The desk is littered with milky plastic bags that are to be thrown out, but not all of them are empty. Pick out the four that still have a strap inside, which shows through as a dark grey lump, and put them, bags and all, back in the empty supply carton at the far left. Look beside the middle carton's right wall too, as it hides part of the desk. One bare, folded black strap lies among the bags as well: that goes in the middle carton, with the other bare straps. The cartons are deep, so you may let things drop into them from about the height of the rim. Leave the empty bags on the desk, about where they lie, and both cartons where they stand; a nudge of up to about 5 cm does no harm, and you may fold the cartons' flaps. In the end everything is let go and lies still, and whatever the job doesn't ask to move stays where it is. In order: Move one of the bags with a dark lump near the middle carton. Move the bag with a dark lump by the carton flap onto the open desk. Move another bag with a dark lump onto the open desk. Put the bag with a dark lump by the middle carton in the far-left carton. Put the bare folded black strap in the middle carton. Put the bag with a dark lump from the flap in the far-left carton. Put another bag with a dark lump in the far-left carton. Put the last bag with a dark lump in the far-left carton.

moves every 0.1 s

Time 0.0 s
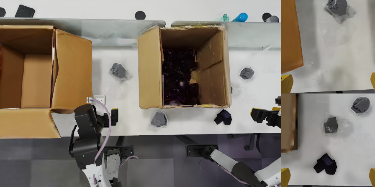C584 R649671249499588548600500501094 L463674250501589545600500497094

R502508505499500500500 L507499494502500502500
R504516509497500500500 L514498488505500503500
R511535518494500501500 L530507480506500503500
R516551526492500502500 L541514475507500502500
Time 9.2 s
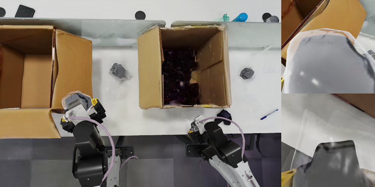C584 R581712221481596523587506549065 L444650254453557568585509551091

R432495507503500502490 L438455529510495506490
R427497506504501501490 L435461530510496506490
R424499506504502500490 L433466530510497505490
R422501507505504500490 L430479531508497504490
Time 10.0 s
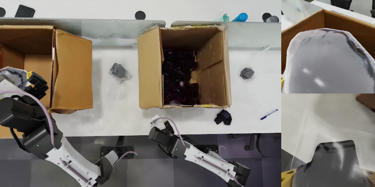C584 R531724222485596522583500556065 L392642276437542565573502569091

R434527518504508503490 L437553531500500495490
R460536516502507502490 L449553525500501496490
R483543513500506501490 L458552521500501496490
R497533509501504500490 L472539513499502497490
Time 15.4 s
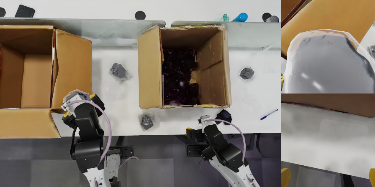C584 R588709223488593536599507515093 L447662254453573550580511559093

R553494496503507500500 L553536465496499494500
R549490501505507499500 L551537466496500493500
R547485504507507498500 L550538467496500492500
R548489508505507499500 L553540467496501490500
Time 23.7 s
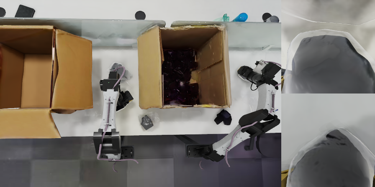C584 R687745307524588541587500450075 L481729254516592465586504551093

R496488490499500500490 L497520504499500496500
R495466486501500499490 L499517501498500495500
R490447477 L499517501498499495500
R487427474503500499490 L499516502498499495500
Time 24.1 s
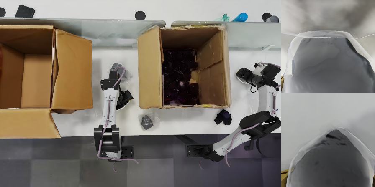C584 R683743301521591536587500450075 L481734255516592465587503550093

R491421481506500496490 L499516501498499496500
R495424489508500495490 L499517502498499496500
R498457493504500497490 L499518501498499496500
R498489495499500499490 L499517500498499496500
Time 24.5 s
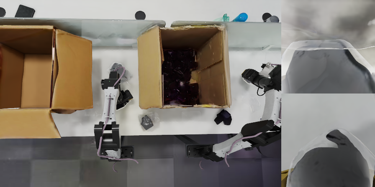C584 R681727298522589540587500450075 L481739256517592465587503550094

R500498496 L501510499498499496500
R501497497 L503505498498499495500
R501497497 L503503499498499495500
R501497497 L503503499498499495500
R502497497 L503503499498499495500
R502497496 L503503499498499496500
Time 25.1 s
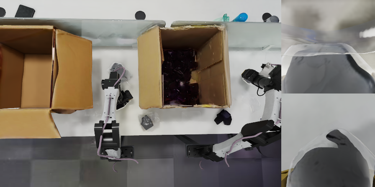C584 R681728297522589539587500450075 L481740255517592465587503550094

R502497496 L503503499498499496500
R502497497 L503502500498499496500
R501497497 L502501500499499496500
R501496497 L502501500499499496500
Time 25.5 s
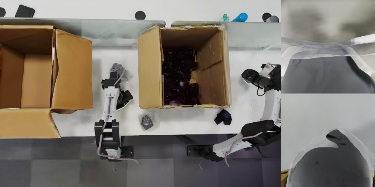C584 R681728297522589539587500450075 L481741255517592464587503550094

R502497497 L502500500499499496500
R502496497 L502500500499499497500
R502496497 L502500500499499497500
R502497497 L502500500499499497500
R502496497 L501500500499499497500
R499481491503499499490 L501500501499499497460
R497465484505497499490 L501500501499499497460
R488453467506493498490 L501500501500499497460
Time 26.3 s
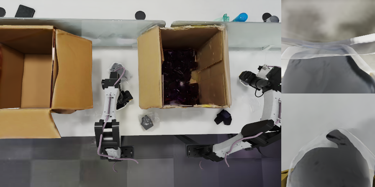C584 R678731293518591537588502452075 L482741255518591464587503550089

R484436454509490496490 L501500501500499497460
R479435441510489495490 L501500501500499497460
R475444436509488495490
R469459433507487496490
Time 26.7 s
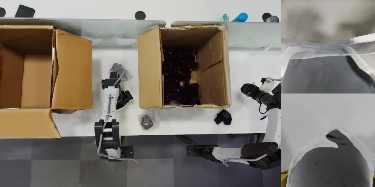C584 R670717273515589542591504460075 L482741255519591464587502550089

R466468433506487497490
R461472435506487496490
R457474437506487495490
R447477444507487495490
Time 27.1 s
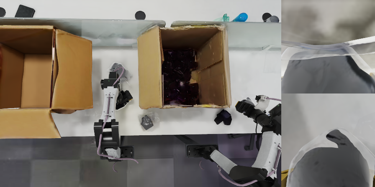C584 R656712250510588546595505470075 L482741255521591464586501551089

R441480451506487494490
R438486455505489494490
R439491458503491493490
R436497466503489494490
